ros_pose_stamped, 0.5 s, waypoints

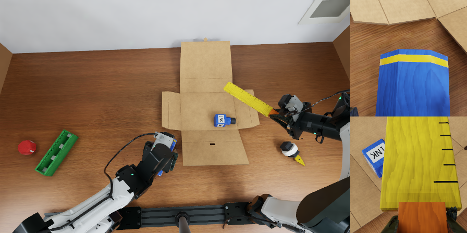R 301 -313 193, 53 59 -61, 75 -66 2, 20. L 234 56 60, 60 -29 -75, -43 -90 1, 73. Camera 68 20 797, 37 -1 -93, -4 -100 -1
right_pose: {position: {x: 0.3008, y: -0.3130, z: 0.1927}, orientation: {x: -0.816, y: -0.375, z: -0.403, w: 0.174}}
right_gripper: {position: 0.0198}
left_pose: {position: {x: 0.2342, y: 0.0556, z: 0.0604}, orientation: {x: 0.911, y: -0.206, z: 0.347, w: 0.081}}
left_gripper: {position: 0.0733}

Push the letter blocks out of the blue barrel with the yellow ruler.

right_pose: {position: {x: 0.3005, y: -0.3128, z: 0.1926}, orientation: {x: -0.817, y: -0.374, z: -0.402, w: 0.175}}
right_gripper: {position: 0.0157}
left_pose: {position: {x: 0.2375, y: 0.0551, z: 0.0327}, orientation: {x: 0.916, y: -0.219, z: 0.329, w: 0.074}}
left_gripper: {position: 0.0745}
